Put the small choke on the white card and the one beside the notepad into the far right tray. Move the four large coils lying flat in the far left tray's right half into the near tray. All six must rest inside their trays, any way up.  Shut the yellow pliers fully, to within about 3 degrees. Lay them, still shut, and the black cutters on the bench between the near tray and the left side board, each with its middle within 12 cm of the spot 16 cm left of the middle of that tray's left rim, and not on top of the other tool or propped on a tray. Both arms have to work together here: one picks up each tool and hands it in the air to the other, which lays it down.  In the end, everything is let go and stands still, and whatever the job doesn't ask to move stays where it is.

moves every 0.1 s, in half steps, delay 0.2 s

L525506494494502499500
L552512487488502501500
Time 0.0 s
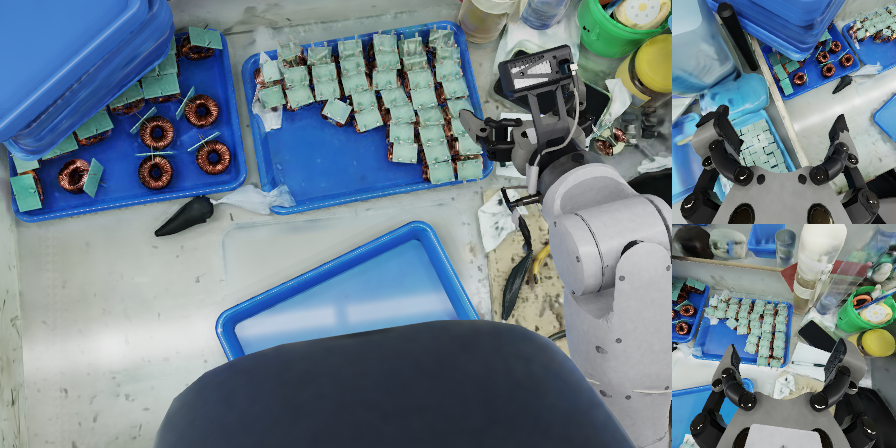C580 R550705328477556580596500528121e577702206 L384705280521560577597499475121e418688170

L591520479480504500500e505480454
L613526473476506502500e501474450
L626530468474510503500
L626528468472508501500
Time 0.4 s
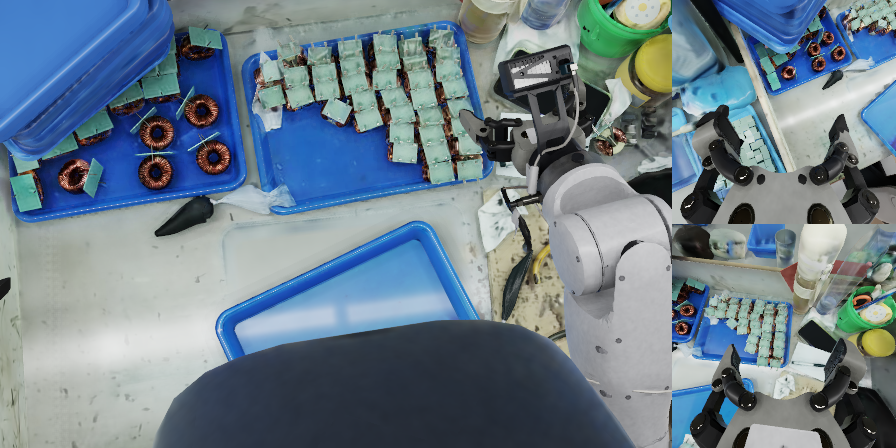C580 R550705328477556580596500528121e577702206 L396707277521568571597497475121e419686166

L628526470472508499500e484480480
L628526470474508499500e467476487
L626530462474510501495
L627530460474510499495
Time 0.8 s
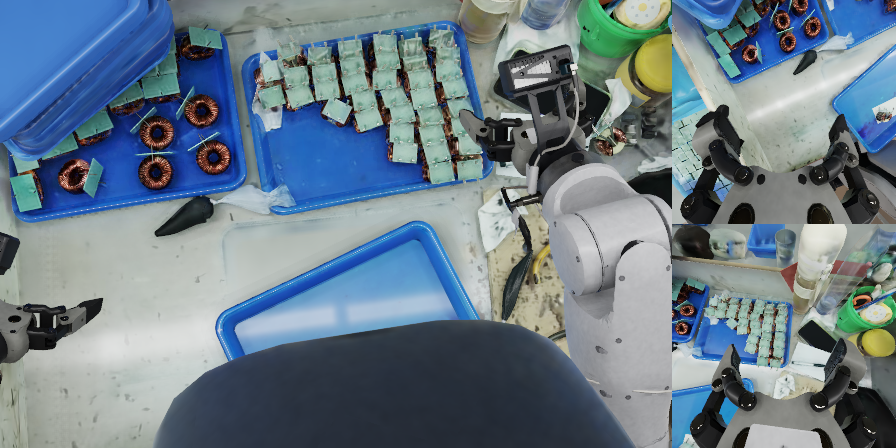C580 R550705328477556580596500528121e577702206 L421713271523580555596492473121e418683162

L626526462474508499490e465498533
L624526462476508500492e455500546
L621530456476512502487
L623530456476510500490
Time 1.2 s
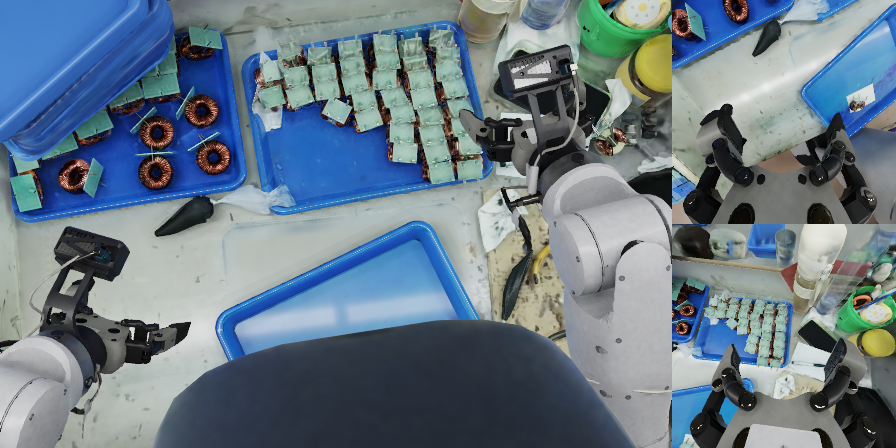C580 R550705328477556580596500528121e577702206 L445720263524590537595486472112e413683166

L623528456476508498483e424490619
L613532451476510502488e423482647
L607534452478512504482
L609534453478512504487
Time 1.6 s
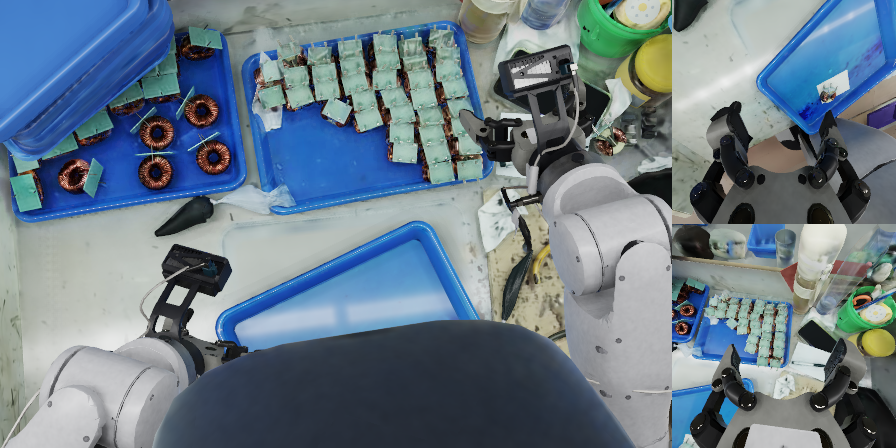C580 R550705328477556580596500528121e577702206 L470726253526595519594479472094e404683184

L611532453478510502481e532506644
L607532456480510502487
L588526467484508502487
L569520471486506501493e553512555
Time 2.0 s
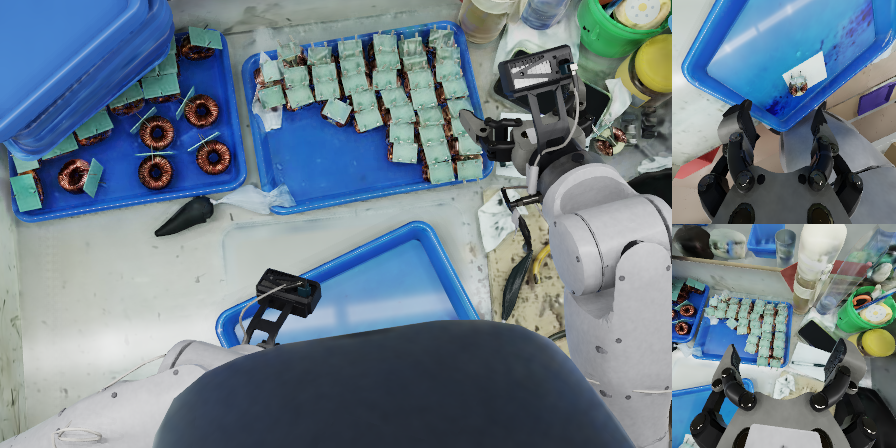C580 R550705328477556580596500528121e577702206 L493733243526597501593476472072e405684211

L533510487492504501500
L508502499
hold
hold
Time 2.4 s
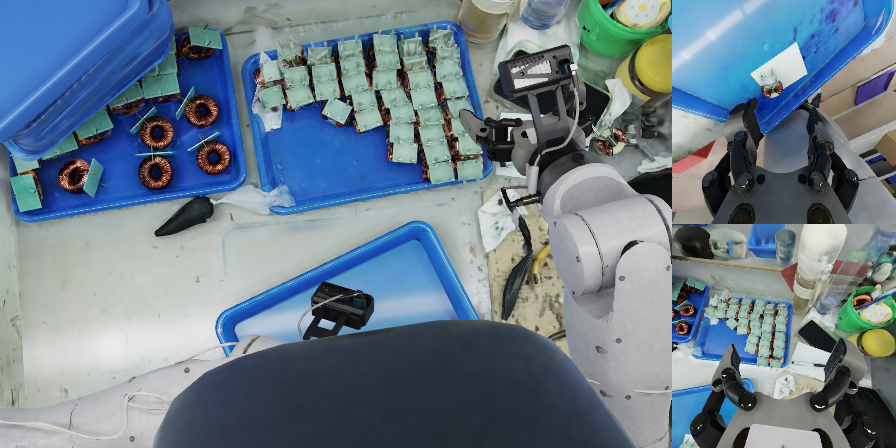C580 R550705328477556580596500528121e577702206 L504736238525597492592474470063e413686221

hold
L500512498500490500500
L500524496500480500500
L499544488498468500500
L499560488498460500500
